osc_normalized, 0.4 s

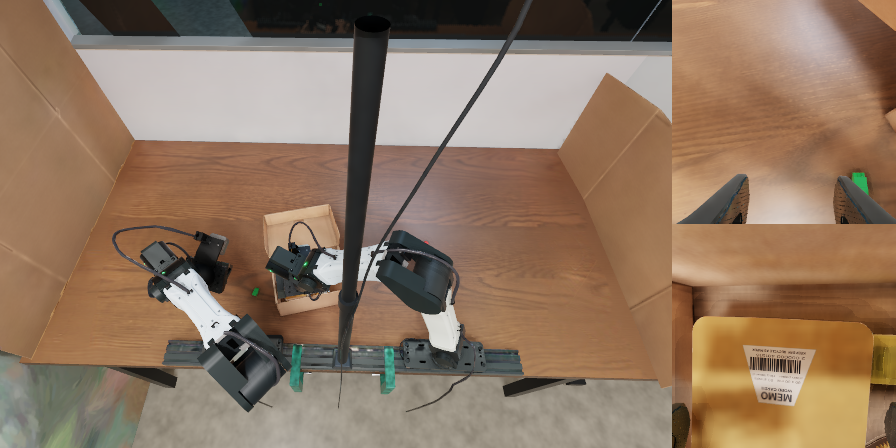R 181 123 40, 29 22 -93, 24 -96 -15, 89. L 185 317 129, 62 -17 -77, -26 -97 1, 39. Camera -198 18 945, 54 1 -84, 2 -100 1

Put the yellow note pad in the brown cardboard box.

[0.045, 0.088, 0.275, 0.086, -0.047, -0.012, -0.95, 0.000, 0.000, 0.000, 0.000, 0.000, 0.000, 0.16]
